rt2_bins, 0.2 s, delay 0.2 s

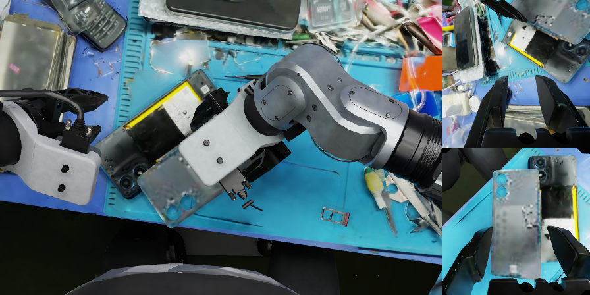R 162 -5 45, -35 42 -84, 80 60 -3, 64. L 194 121 97, 24 -59 -77, -83 28 -48, 31. Camera 153 5 697, 2 -2 -100, 2 -100 2

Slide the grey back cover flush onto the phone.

0 126 129 126 133 122 127 0 128 128 128 128 128 128 161
